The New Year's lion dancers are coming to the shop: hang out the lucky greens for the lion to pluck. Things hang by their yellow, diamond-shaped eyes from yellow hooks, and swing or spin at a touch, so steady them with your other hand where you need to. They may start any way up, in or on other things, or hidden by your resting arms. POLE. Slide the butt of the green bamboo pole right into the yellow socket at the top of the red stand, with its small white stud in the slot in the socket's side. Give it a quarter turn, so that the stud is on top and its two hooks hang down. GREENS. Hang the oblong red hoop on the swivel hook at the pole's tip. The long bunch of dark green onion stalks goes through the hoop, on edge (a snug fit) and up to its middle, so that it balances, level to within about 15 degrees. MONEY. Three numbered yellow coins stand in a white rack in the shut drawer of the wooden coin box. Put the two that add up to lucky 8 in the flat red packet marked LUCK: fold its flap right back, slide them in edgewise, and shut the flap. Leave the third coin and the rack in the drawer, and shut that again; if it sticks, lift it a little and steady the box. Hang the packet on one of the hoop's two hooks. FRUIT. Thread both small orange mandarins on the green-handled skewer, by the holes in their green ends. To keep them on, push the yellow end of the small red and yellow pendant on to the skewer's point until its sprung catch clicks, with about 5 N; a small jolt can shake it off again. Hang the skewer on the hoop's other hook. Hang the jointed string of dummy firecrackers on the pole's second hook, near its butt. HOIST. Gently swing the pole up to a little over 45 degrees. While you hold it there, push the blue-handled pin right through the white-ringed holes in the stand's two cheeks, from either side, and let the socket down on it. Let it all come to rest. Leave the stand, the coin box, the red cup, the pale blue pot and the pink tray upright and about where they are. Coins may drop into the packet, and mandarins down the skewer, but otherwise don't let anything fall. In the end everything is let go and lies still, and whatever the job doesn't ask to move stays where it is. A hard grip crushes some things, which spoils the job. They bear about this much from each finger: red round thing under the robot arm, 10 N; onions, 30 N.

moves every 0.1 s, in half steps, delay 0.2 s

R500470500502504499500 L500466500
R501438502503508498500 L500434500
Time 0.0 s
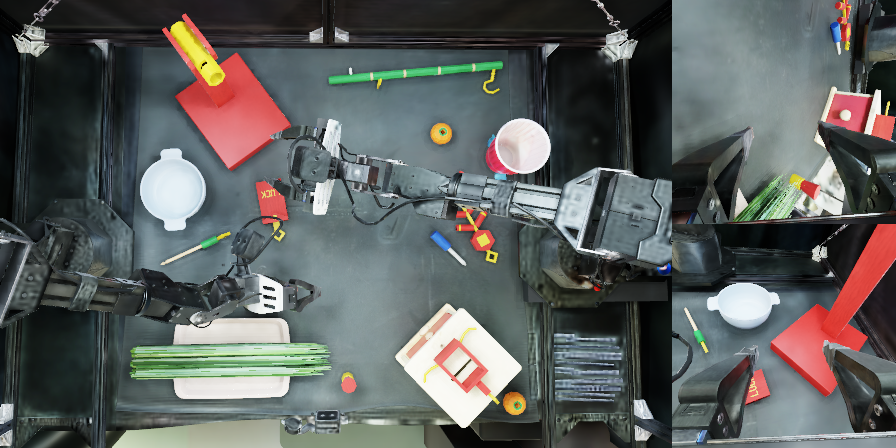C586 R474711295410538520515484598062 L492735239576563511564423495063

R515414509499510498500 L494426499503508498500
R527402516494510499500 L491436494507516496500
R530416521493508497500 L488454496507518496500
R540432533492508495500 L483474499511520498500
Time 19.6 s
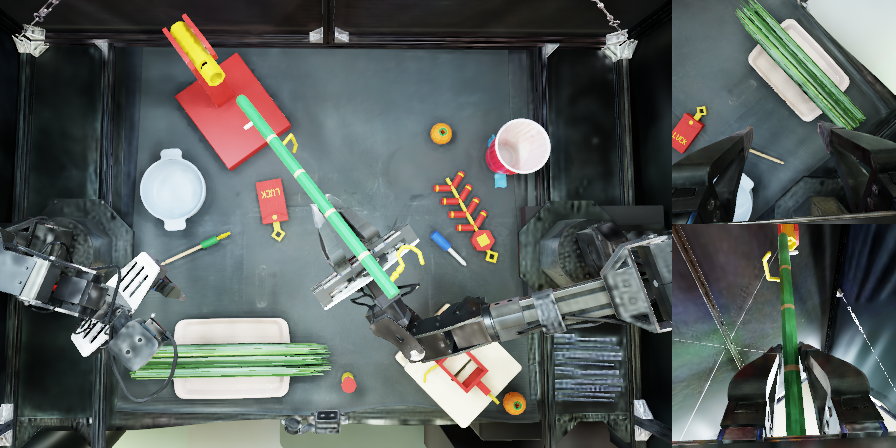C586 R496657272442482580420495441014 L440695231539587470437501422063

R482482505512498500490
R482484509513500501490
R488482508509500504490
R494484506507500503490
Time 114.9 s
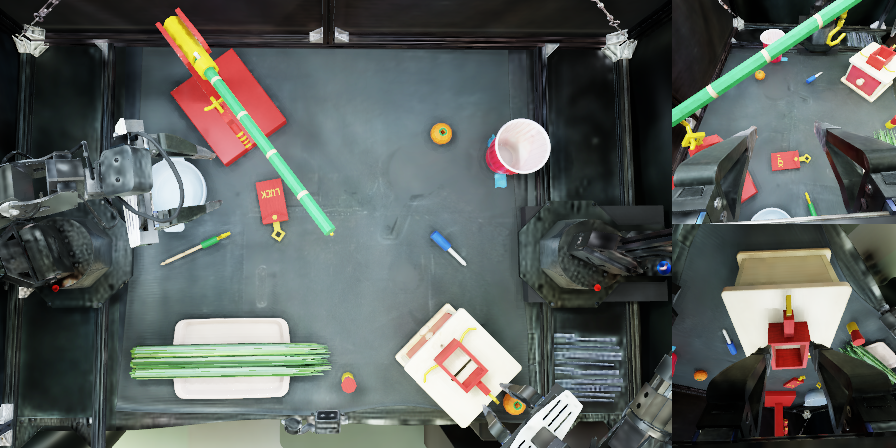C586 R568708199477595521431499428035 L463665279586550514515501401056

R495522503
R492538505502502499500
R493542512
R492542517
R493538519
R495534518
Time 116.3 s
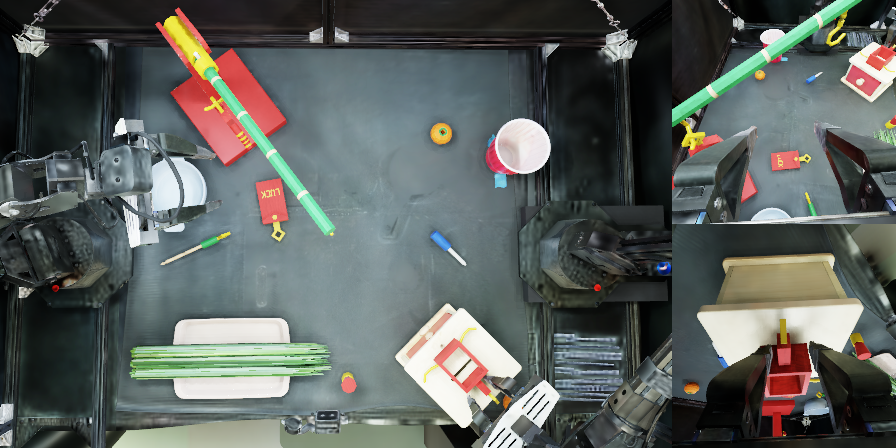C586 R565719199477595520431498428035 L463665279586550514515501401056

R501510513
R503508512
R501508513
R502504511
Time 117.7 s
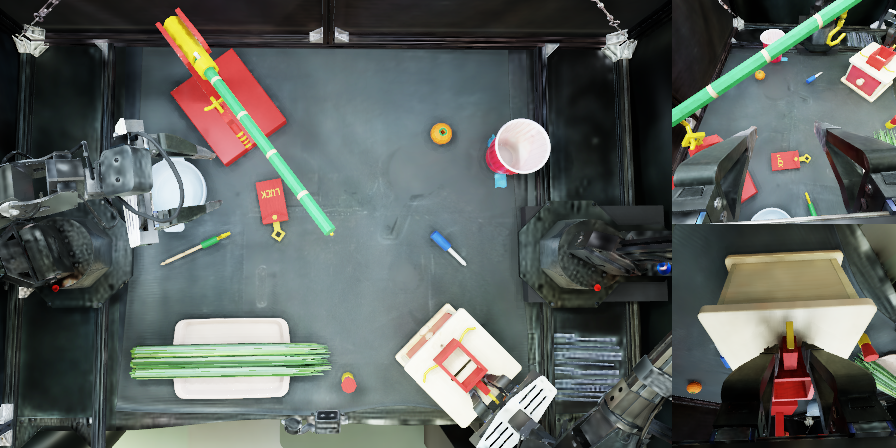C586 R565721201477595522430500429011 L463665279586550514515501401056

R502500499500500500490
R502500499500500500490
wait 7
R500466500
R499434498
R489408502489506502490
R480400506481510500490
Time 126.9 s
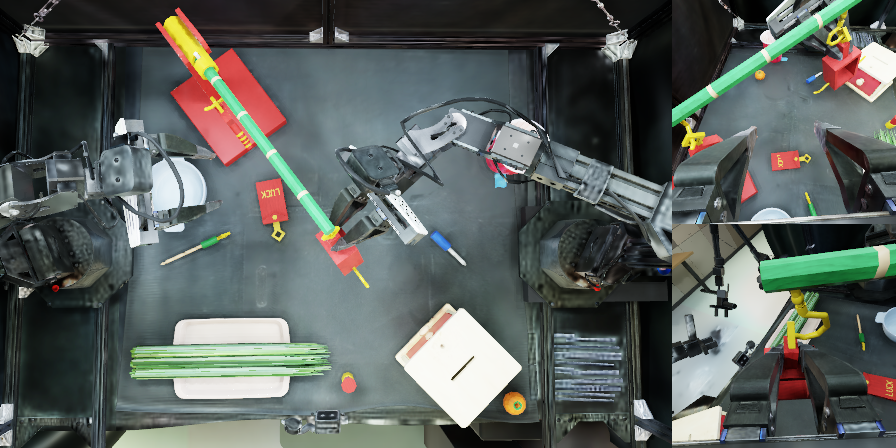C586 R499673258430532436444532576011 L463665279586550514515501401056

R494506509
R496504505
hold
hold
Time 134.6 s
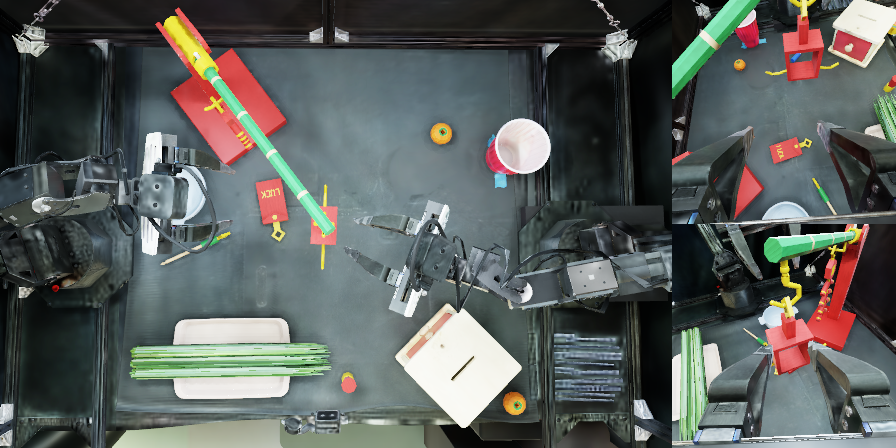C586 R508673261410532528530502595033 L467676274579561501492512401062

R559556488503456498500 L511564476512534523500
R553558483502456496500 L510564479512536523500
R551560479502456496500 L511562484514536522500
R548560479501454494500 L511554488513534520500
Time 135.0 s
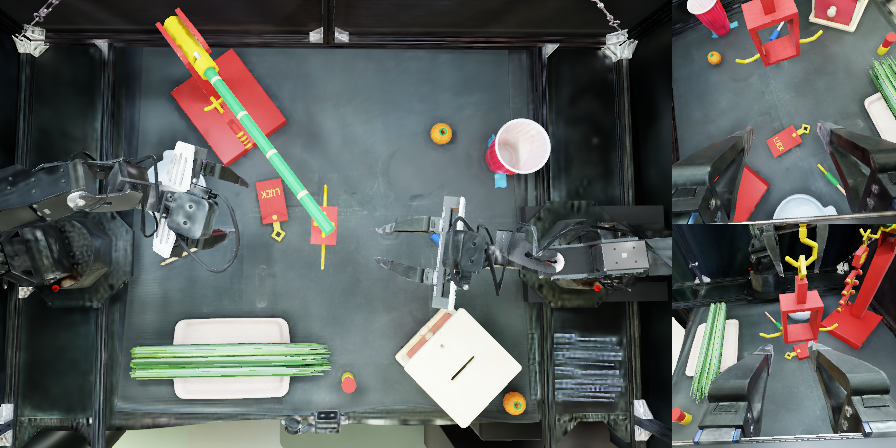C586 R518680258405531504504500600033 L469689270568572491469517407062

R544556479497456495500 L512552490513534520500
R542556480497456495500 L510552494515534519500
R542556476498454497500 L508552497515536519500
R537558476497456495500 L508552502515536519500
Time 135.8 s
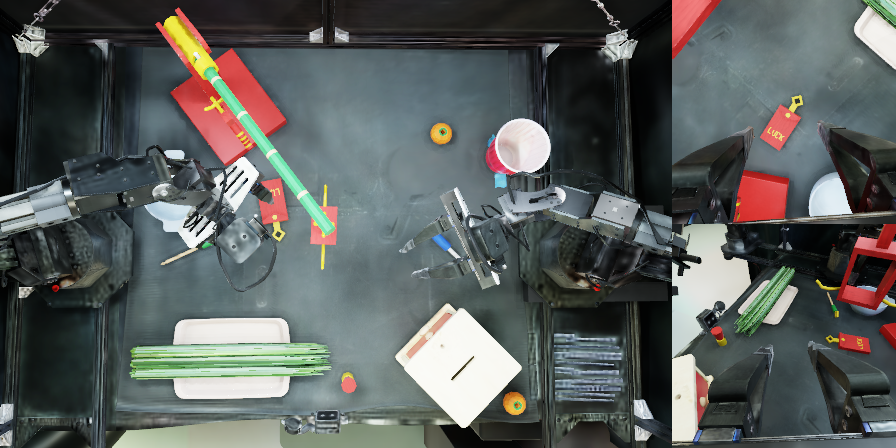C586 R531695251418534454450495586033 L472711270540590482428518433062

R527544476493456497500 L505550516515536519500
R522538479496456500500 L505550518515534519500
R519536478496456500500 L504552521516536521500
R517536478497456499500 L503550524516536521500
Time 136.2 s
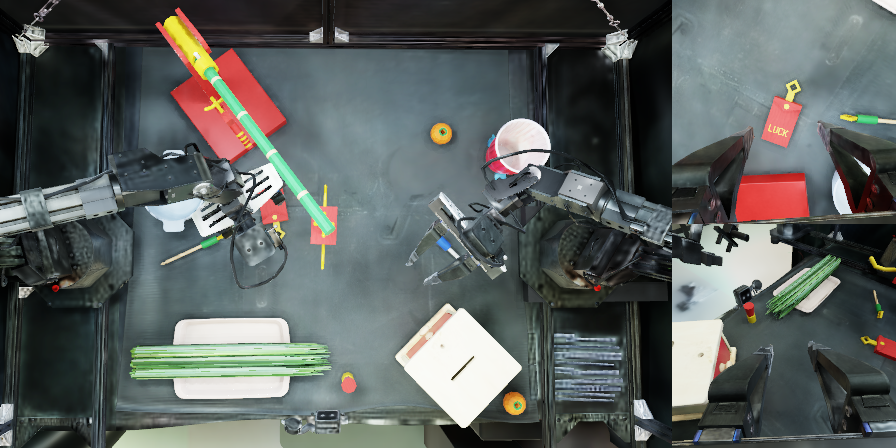C586 R537705246437536431425497566033 L473723273521596483412511454062

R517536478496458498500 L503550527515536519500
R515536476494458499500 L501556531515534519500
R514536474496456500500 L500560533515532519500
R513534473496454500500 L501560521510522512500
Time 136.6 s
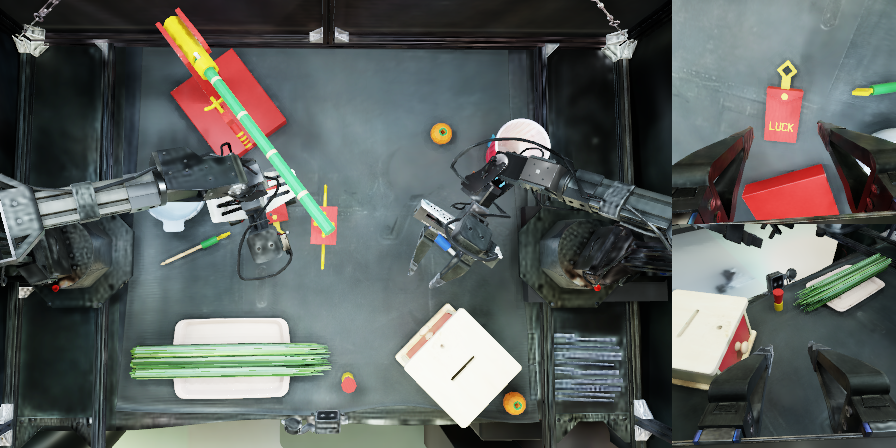C586 R539712243458537417411498545033 L473734278505599489403502474062

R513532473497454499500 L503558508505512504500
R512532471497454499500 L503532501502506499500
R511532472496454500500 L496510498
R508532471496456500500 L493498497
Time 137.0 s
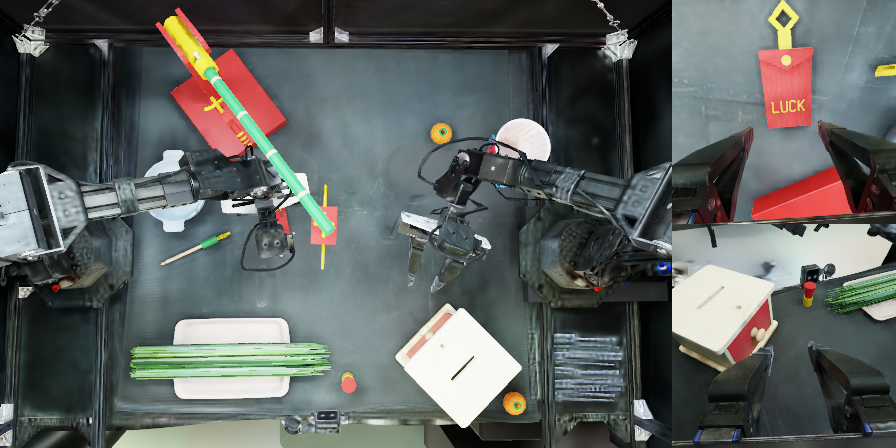C586 R541718240480538410402499522033 L474743281501600492402499481062

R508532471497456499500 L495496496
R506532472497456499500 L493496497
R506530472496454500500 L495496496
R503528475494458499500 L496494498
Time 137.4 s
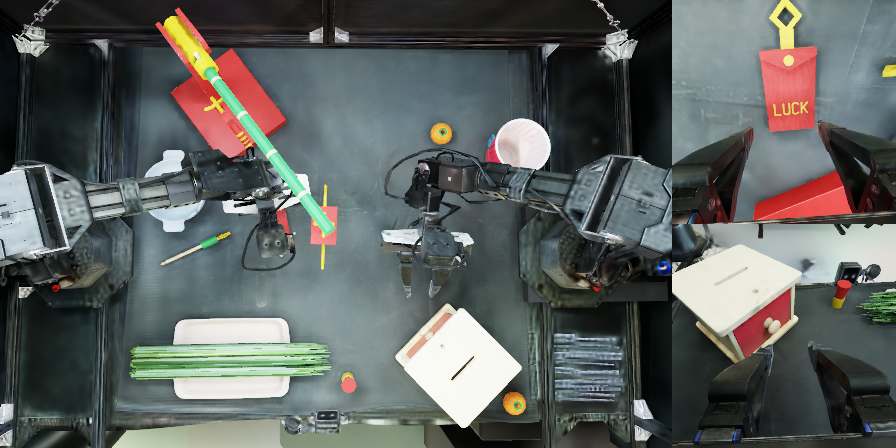C586 R541725236505538408400499494033 L474743281501600492402499481062

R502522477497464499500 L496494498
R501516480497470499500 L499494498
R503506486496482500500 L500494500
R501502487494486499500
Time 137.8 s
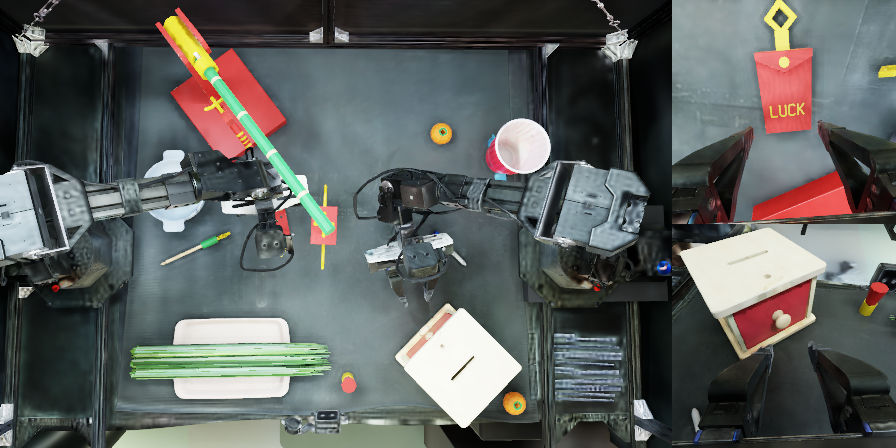C586 R541730233527538412404500471033 L473744280500600492402499482062

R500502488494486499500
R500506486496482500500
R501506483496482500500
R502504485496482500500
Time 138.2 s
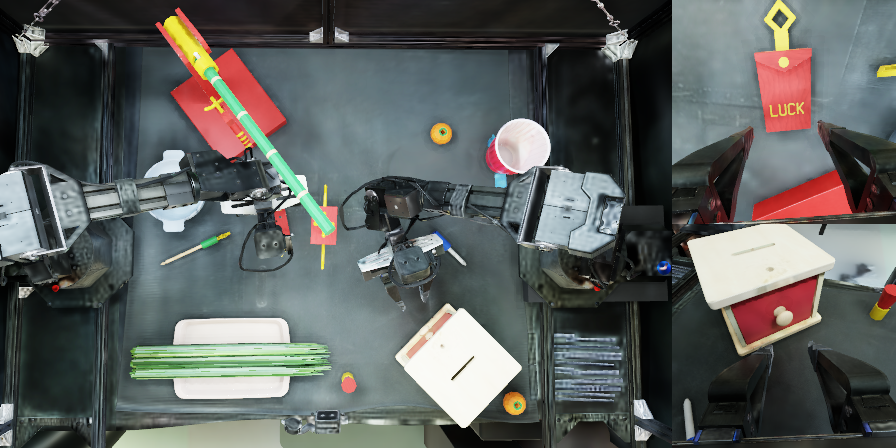C586 R540732232536538415408500461033 L473743280501600492402499482062

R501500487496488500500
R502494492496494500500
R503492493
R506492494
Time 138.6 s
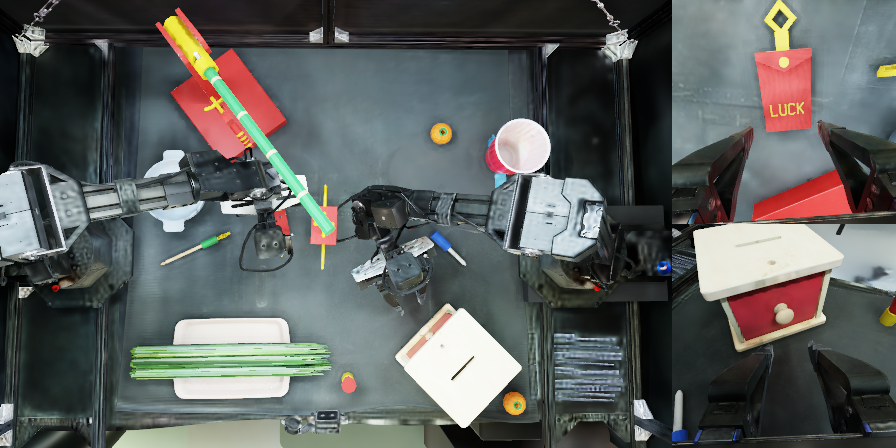C586 R540734231541538417410501456033 L473743280501600492402499482062

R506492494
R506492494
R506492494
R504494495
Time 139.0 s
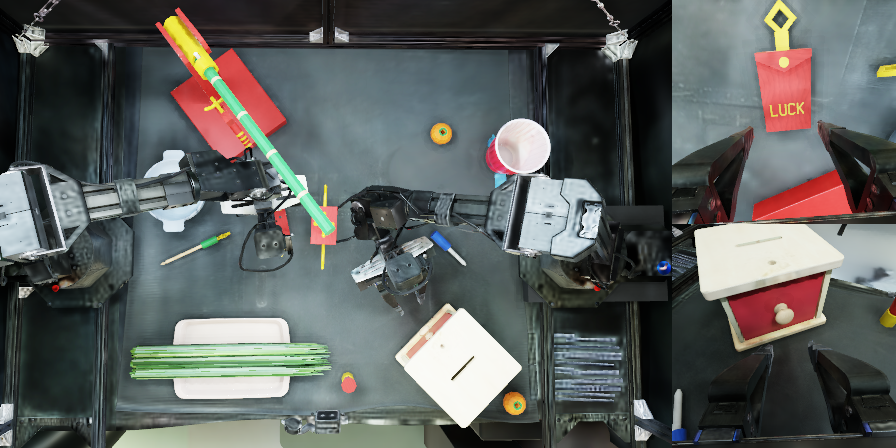C586 R540733230541538417411500455033 L473743280501600492402499482062

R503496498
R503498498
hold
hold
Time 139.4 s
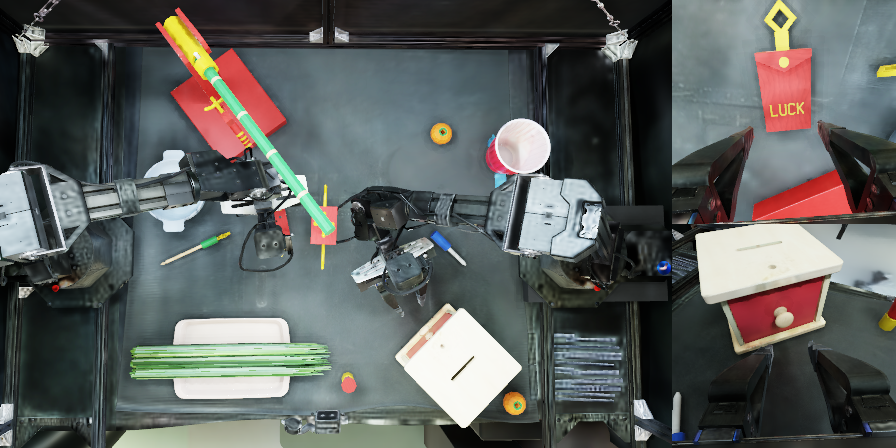C586 R540733230541537417411500455033 L473743280501600492402499482062

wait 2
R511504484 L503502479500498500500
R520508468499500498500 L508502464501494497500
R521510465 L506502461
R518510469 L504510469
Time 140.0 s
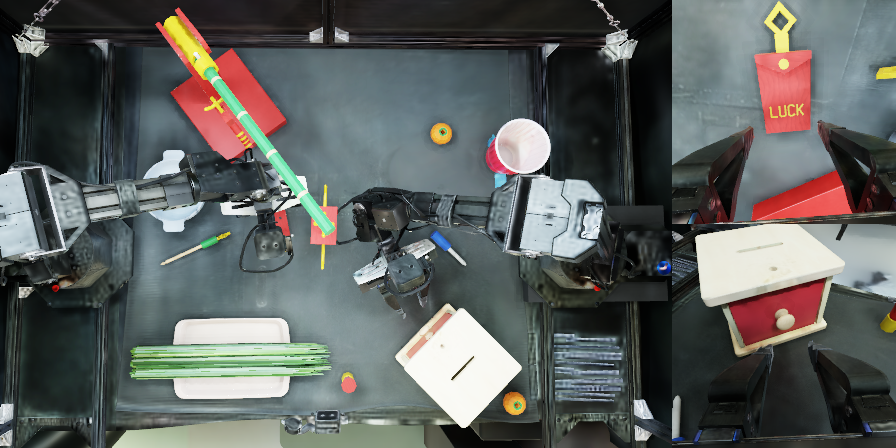C586 R542734228541536416410500455033 L473743278501600492402500481062

R514510477 L501514480
R510510479 L500518486
R510508482 L498518489498496501500
R509506485 L497520488
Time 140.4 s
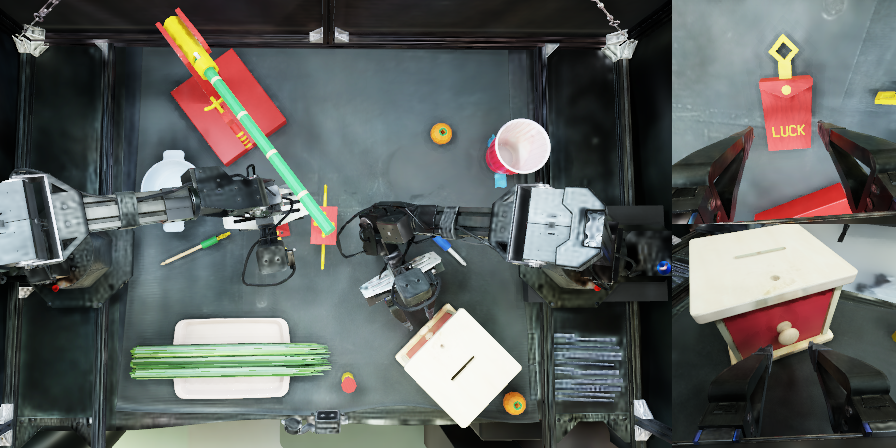C586 R545735223542536417411500455033 L474744274503600493402501481062

R507508486 L496524490
R507508486 L496528493
R507508486 L497528495
R505506490 L495522496
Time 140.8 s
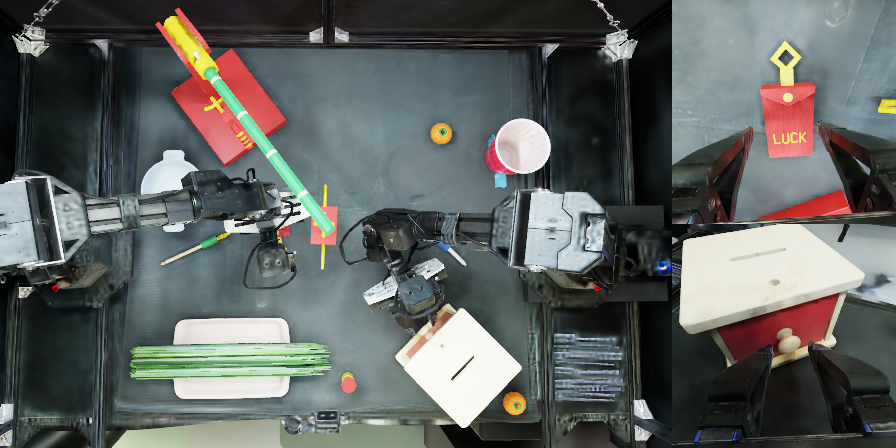C586 R546736220542536416411500455033 L475746273504600492402502480062

R501504494 L495518496
L495514496
L493512497
L493512497
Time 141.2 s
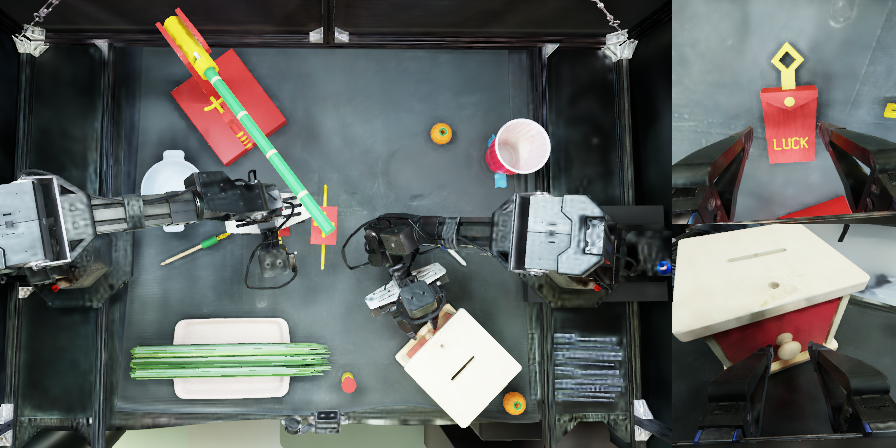C586 R546737219542536416411500455033 L475747272504600492402502480062

L495512496
L495510496
L498506497
hold
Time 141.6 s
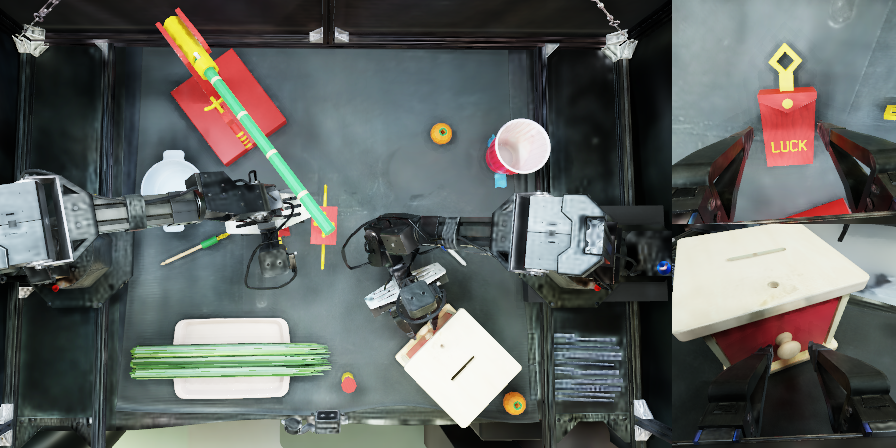C586 R546737219542536417411500455033 L474748272503600492402501479062

hold
hold
hold
R501500502500500500467 L500498500500500500460
R501500502500500500467 L501498502500500500460
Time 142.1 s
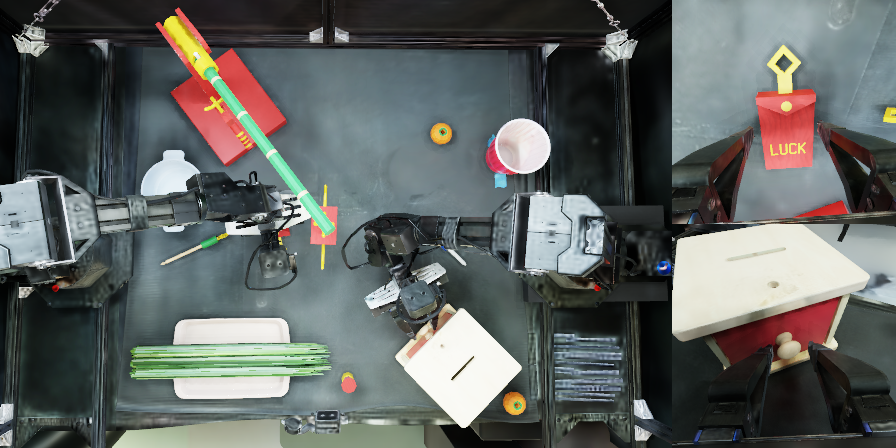C586 R546737219542536417411500455033 L474749272502600492402500479062

R500500500500500500480 L500500500500500500460
R500500500500500500480 L500500500500500500460
R500500500500500500480 L501498502502500499460
hold
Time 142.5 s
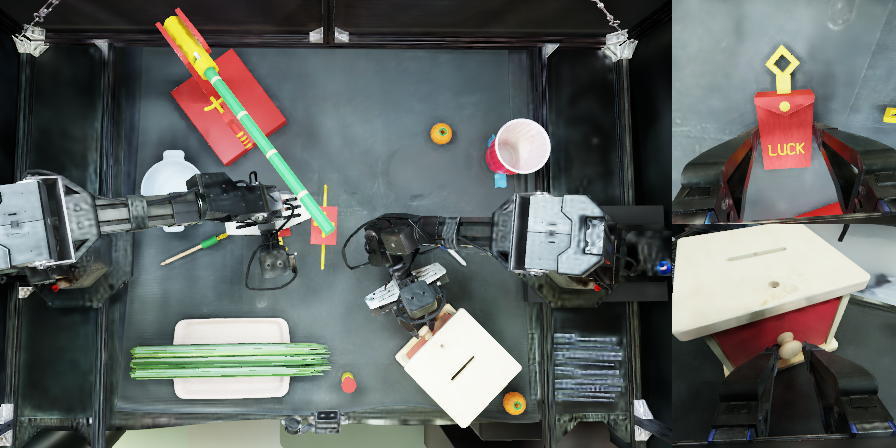C586 R547737219542536417411500455022 L474749272502600492402501479049

hold
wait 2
R487500513 L500478500
R472502527 L500458500
R460502538 L500434500
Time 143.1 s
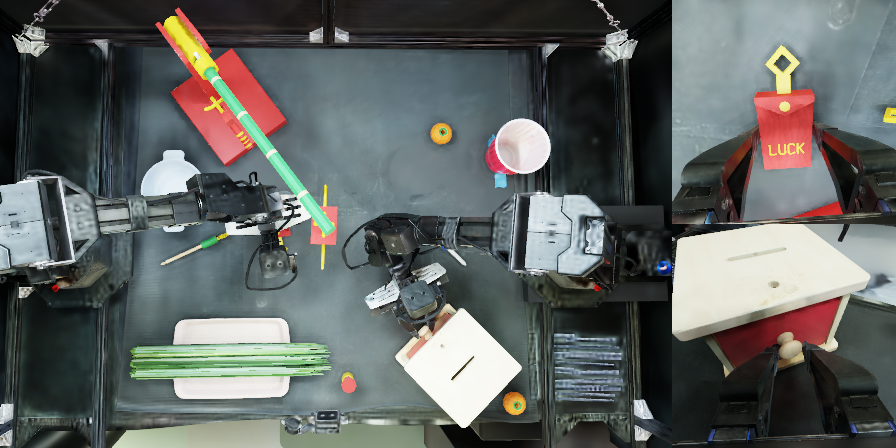C586 R546737219542536417411500455022 L474748272502600492402500479049

R452502547 L507418503
R450502551 L511416502
R450502551 L511422502
R450504548 L509446504
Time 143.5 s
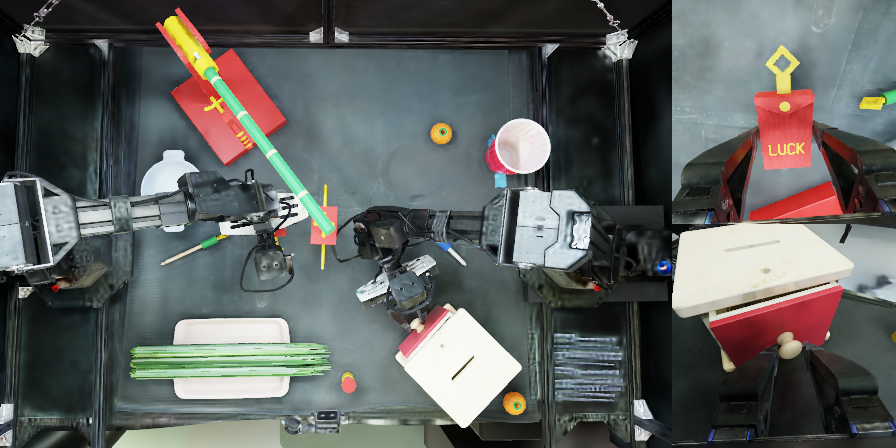C586 R541737224543535417411500454022 L473738272501600492402499479049

R454502546 L508468502
R464504537 L509482504
R469504534 L511486502
R473502529 L511486502
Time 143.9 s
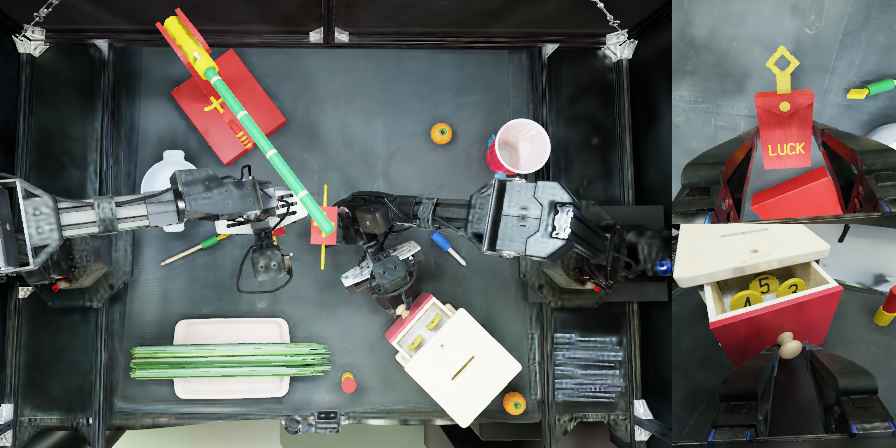C586 R535737230543535417411500454022 L473733272500600492402499479049

R473502529 L511486502
R477502527 L508490502
R476502530 L506492501
R477504531 L503496501
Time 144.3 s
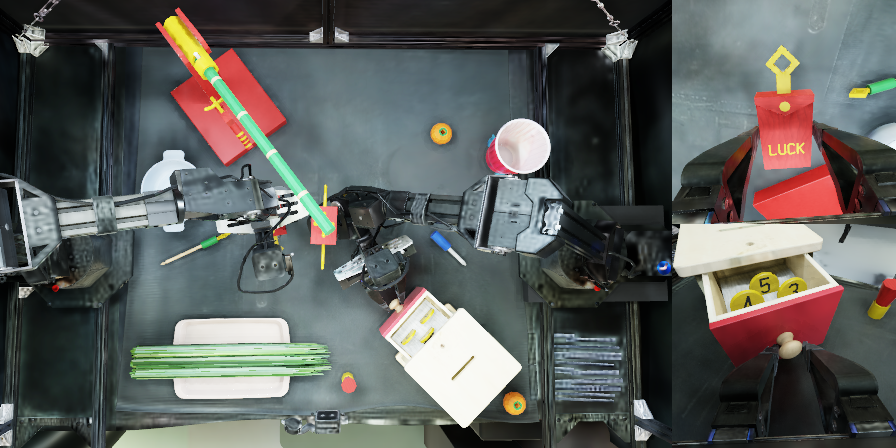C586 R532738231544534417412500453022 L474732272502600493402500479049

R474504533
R474504533
R479502530
R483502525
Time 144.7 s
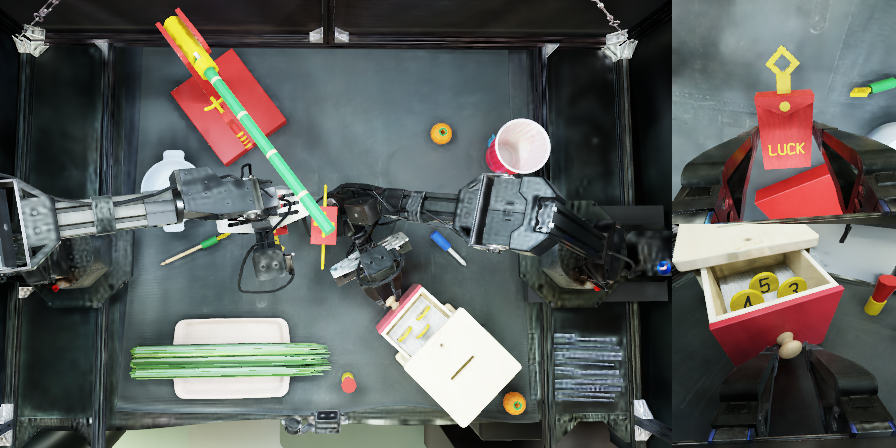C586 R530738233544534417412500453022 L474731272502600493402501479049

R486500523
R486502523
R486500523
R486500523
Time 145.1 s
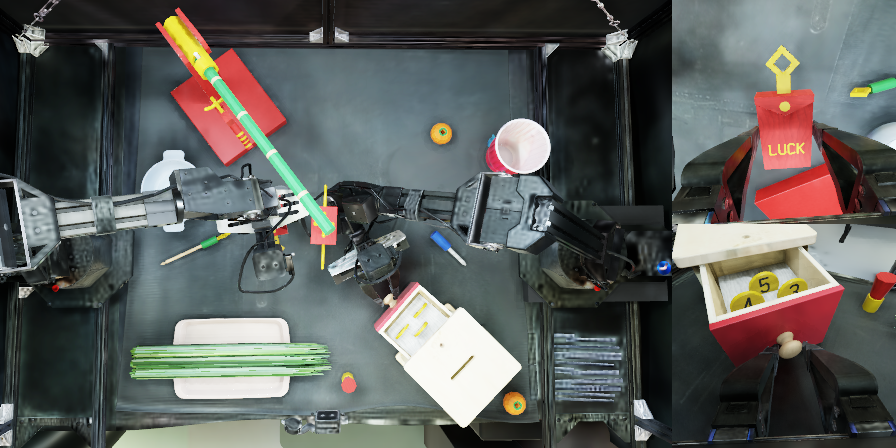C586 R530738233544534417412500453022 L474731272502600493402501479049

R489500519
R493502512
hold
R503498493
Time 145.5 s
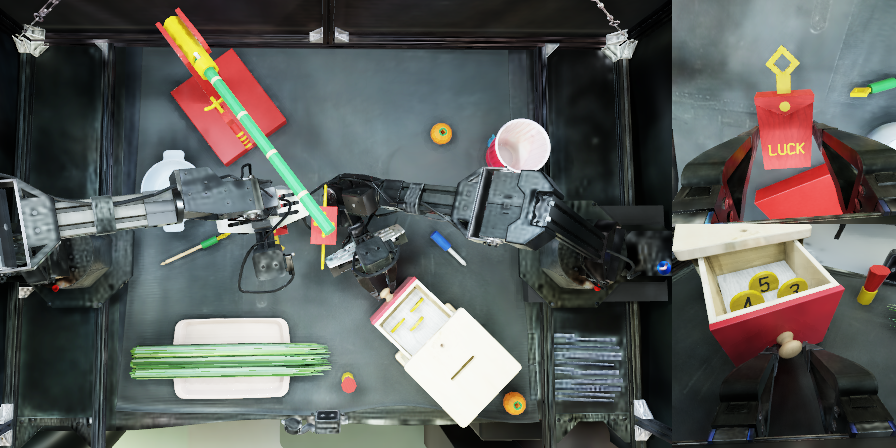C586 R528738237541536416410500456022 L474731272502600493402501479049

R504498491
R503498493
R503498493
R503498493
R501498494
R501498494
R503500493
R502500496
R502500496
R502500496
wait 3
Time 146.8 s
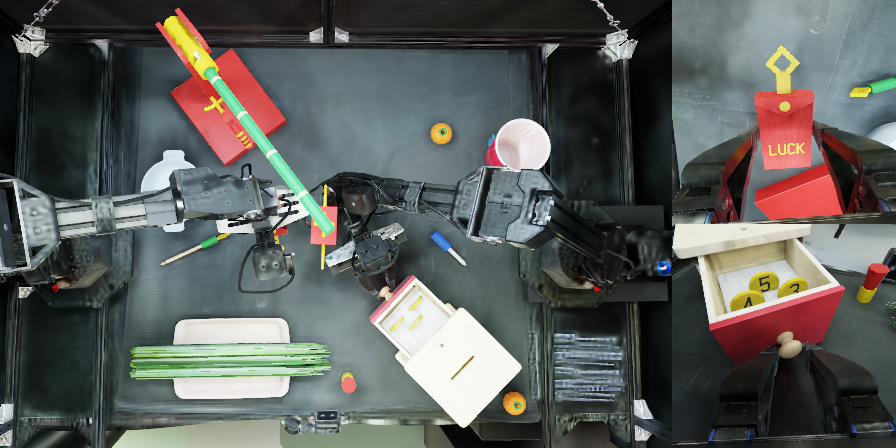C586 R528738237542536417411500455022 L474731272502600493402501479049

hold
R500500500498500501514 L495498482496486490490
R500500500500500500514 L493494459493474481490
R500500500499500498511 L493494448490468478490
L496496446489468476490
L502496451491468475490
L507496455491466475490
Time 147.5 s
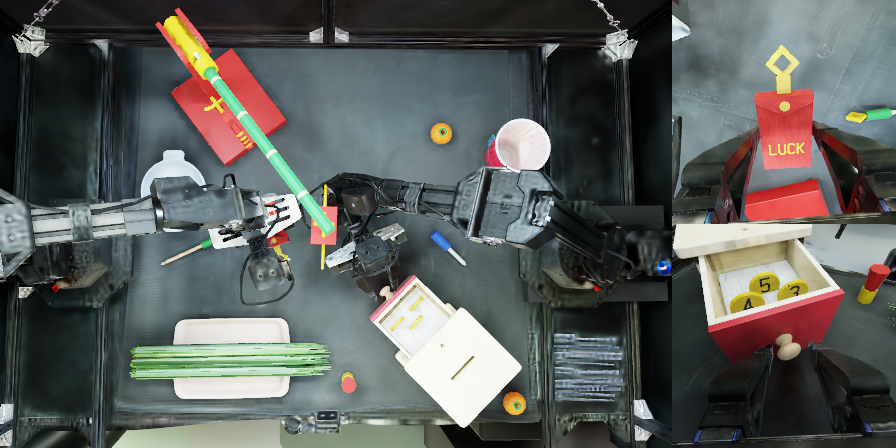C586 R528738236542536417411500455033 L474730265517598490409512461049

L510496456491466475490
L511496457491466475490
R489488524 L513494461491468475490
R482476547 L514494463491468475490
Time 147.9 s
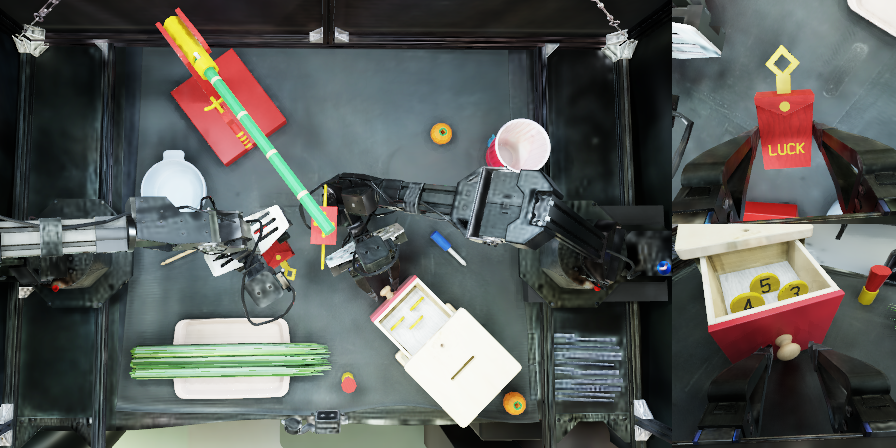C586 R529738236543535417411500454034 L476728257536593491423524441049

R499460558 L513496468492472477490
R517450563 L512498471494476480490
R528438558502504503500 L512498474496480483490
R533428533509512504466 L513498473495476482490
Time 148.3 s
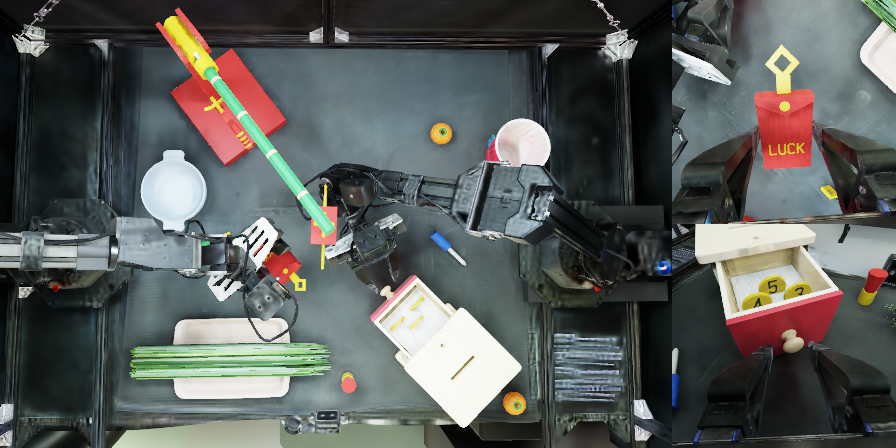C586 R529734243544534417411501453034 L480725251551586494441530425049

R534424512517522501466 L517496468495474477490
R518436484523530499481 L516496466497476476490
R505464482517522501500 L510498475501490483490
R497472473517524501500 L513498475502490485490
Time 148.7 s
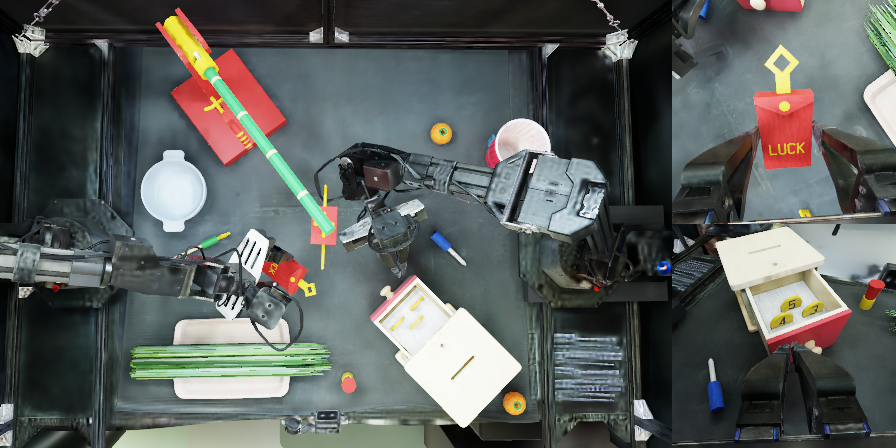C586 R534721245535542416407505464000 L483723245563577502464531412049

R491470463522530498500 L514498474500478481490
R487464454528536499500 L516502466500476478490
R484462453528536499500 L520500464504478476490
R482464457528538499500 L522500467505476478490
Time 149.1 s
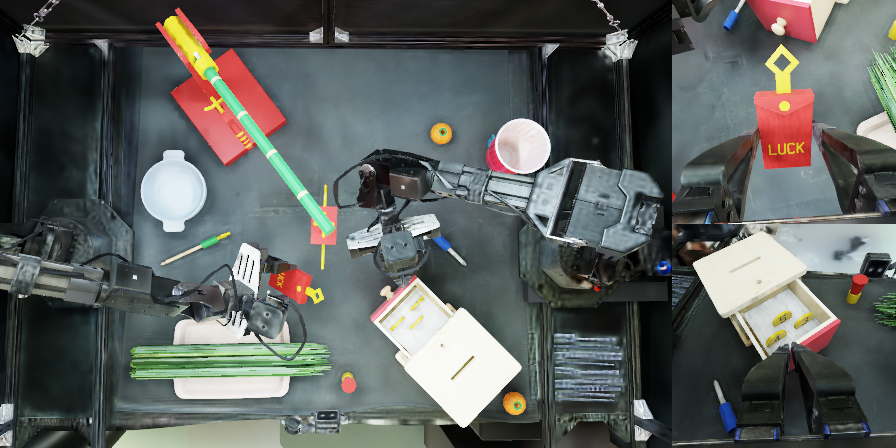C586 R533717239523551417403512480000 L486721241571569509483529406049

R478464462528538499500 L524498470502472477490
R475464464528538499500 L528492470501470476490
R471464469528536499500 L528492470499470477490
R470464472528536499500 L527490468498468475490
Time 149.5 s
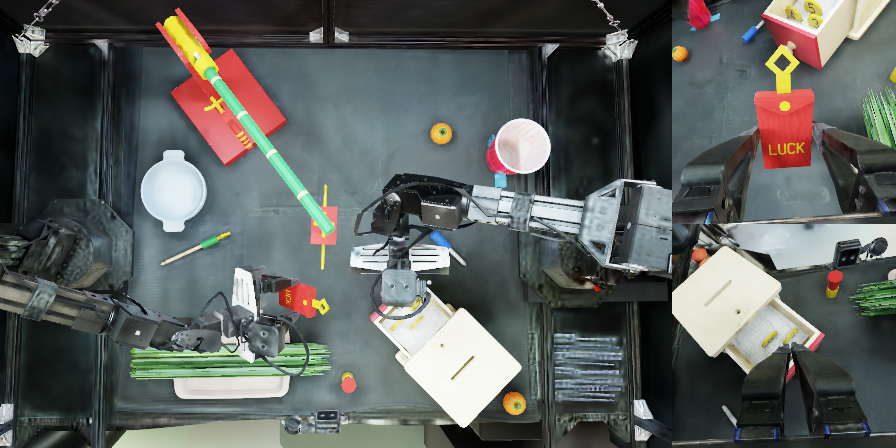C586 R529710231505566425402517508000 L490720234579557523509527404049

R463464476529536501500 L527490468498466475490
R457460478528536503500 L529488467497466473490
R450456482529534505500 L528488470497466473490
R447452484529534505500 L527488471497466473490
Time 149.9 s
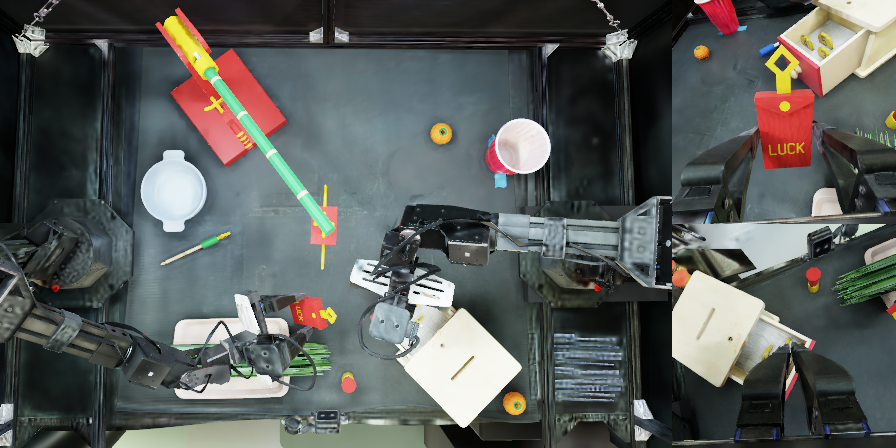C586 R526706226496577436406519529000 L494717229580547536530520407049

R443452489529534505500 L527488471495466474490
R441452490529534505500 L528488470495466474490
R438452492529534505500 L528488470495464474490
R435458494528534503500 L527488471495464474490
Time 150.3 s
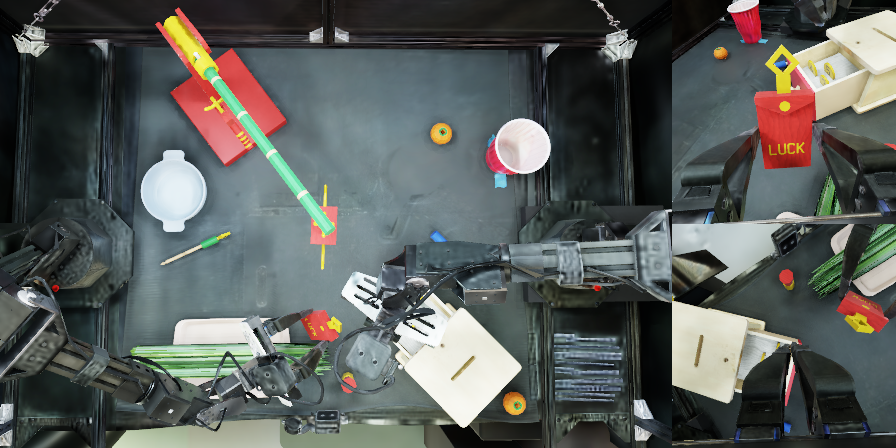C586 R519699223486588454416514552000 L499715224577537551552508415049

R436462500525530503500 L516492480499478484490
R442468502521526503500 L508496490503492493490
R448472505518522503500 L503498498
R460478504512514504500
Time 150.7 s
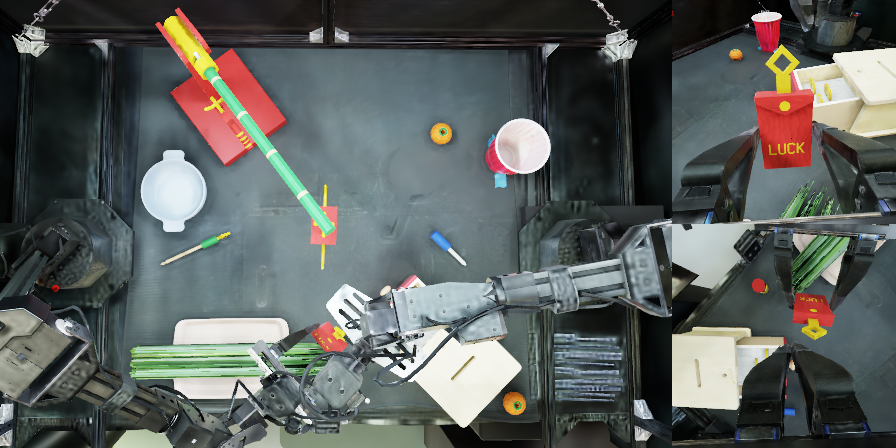C586 R510694222481594471428507569000 L501714220572531562565500424049

R469490503508508505500
R473500503506506506500
R474502500504506507500
R476502499502504506500
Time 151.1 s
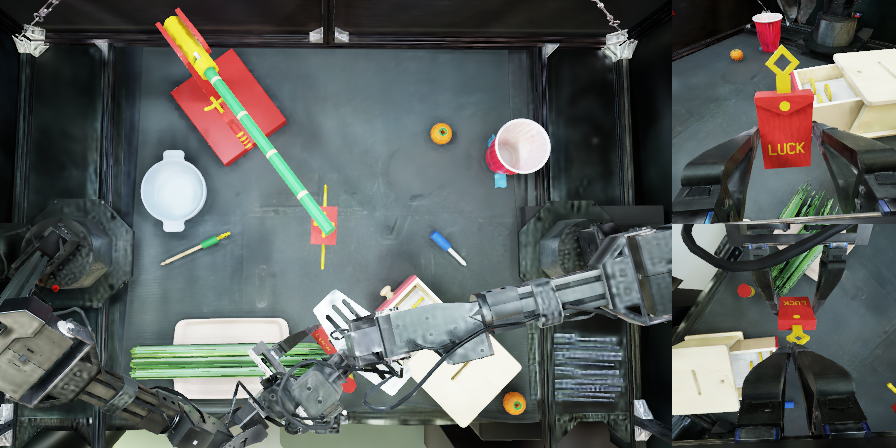C586 R507693222481596479432503574000 L502714220572531562565500424049

R476502499500504507500
R474504500502504506500
R477502501502504506500
R479496501500504507500
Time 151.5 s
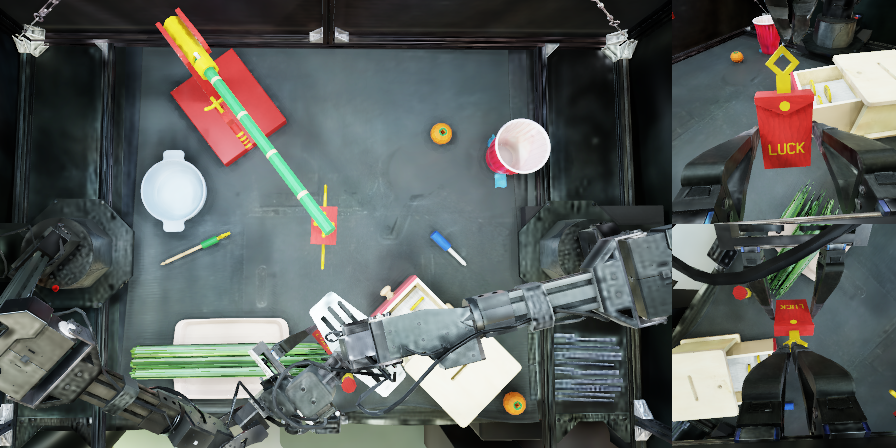C586 R505696221481596481434502575000 L502714220573530562565501424049

R481490500500502507500
R484490501500502507500
R485488502500502507500
R485490502500502507500
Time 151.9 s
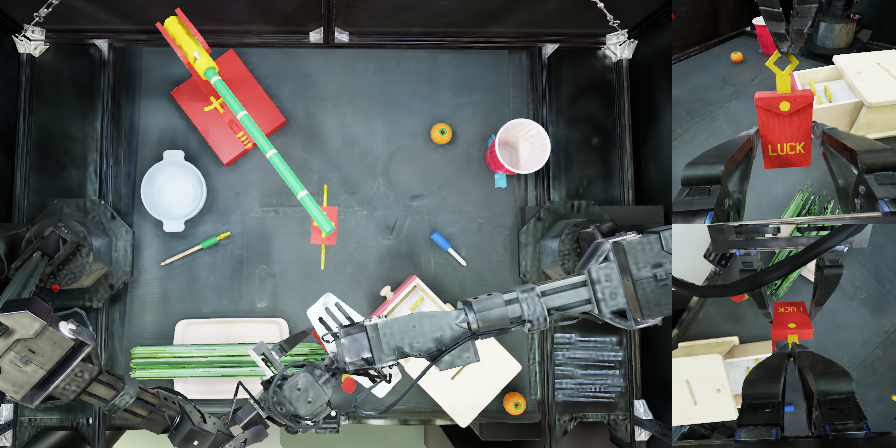C586 R505697221481596481434502575000 L502714220573530562565501424049

R488490503
R492494503
R495496503
hold
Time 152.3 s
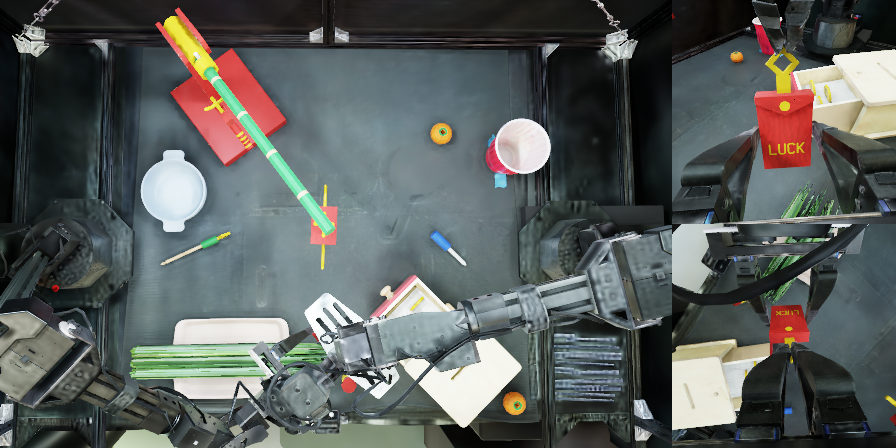C586 R503696221478596481434500575000 L502714220573530562565501424049

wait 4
R495518496
R490536492
R501538497499502498500
R514534507
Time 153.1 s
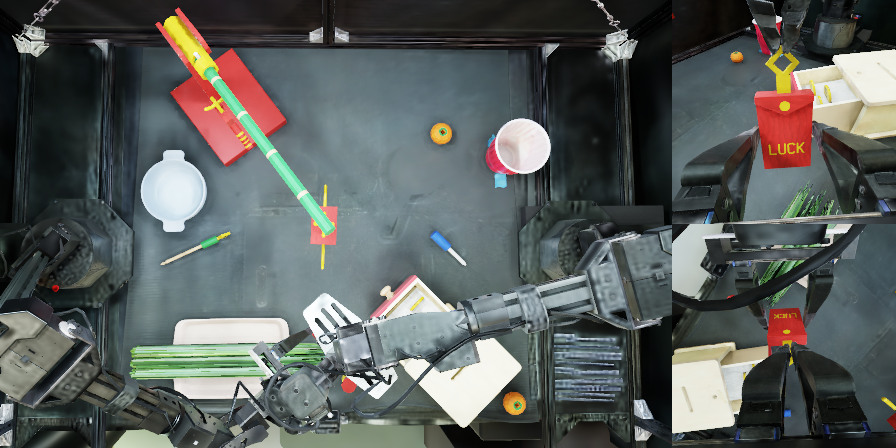C586 R501697221476595481435499576000 L502714220573530562565501424049

R525522517492500505500
R534508523482500516500
R533504529475500528500
R532512532473502529500
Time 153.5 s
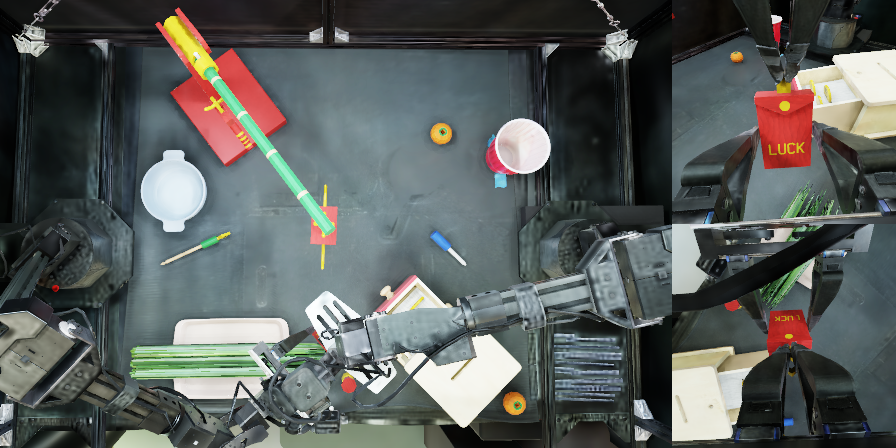C586 R504701221473593476435500576000 L502714220573530562565501424049

R528526529472504530500
R527534523472504530500
R519544519472504530500
R516548511471504528500
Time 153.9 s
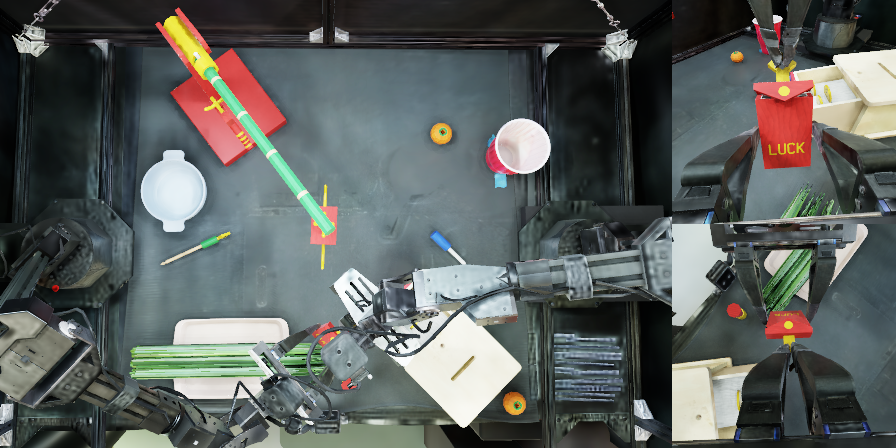C586 R507702225455580461434499575000 L502714220572530562565501424049

R508548505473506524500
R503542501474508519500
R502538496477506512500
R503534498483506504500
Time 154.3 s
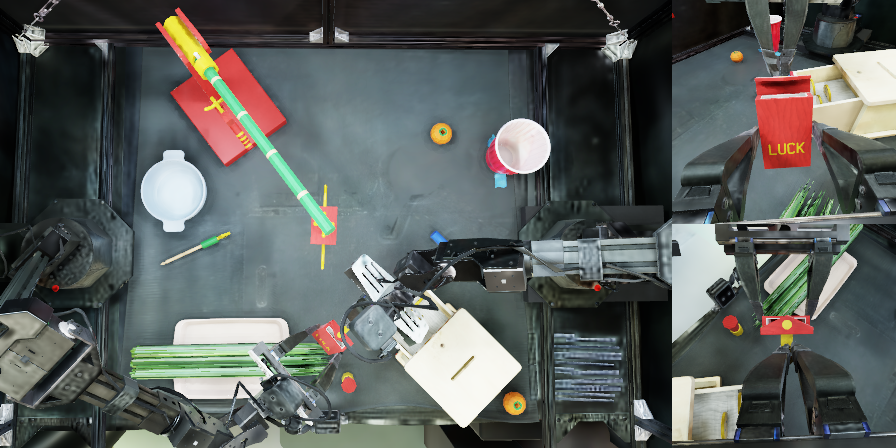C586 R508707226440562450433496574000 L502714220573530562565501424049

R503530498485504502500
R503530493486502504500
R502532492486502504500
R502530492486502504500
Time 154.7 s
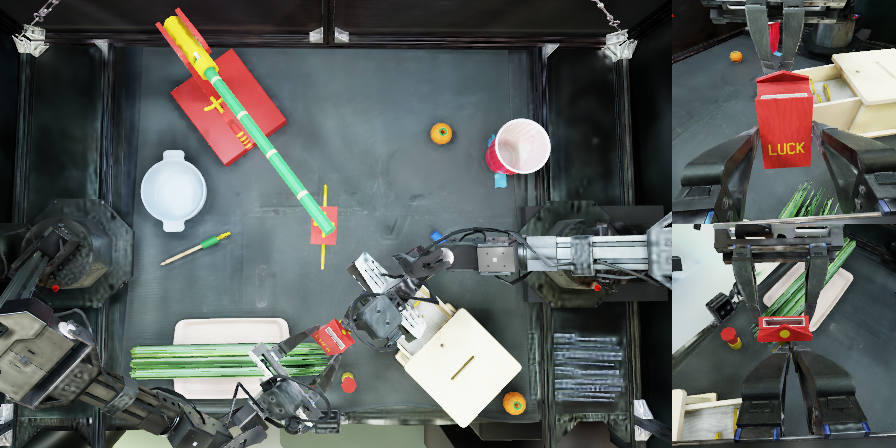C586 R506710225435553446435497576000 L502714219573530562565501424049

R502528492485502507500
R505524492489500502500 L502498503
R507518493492500498500
R510516496495500496500 L500500504
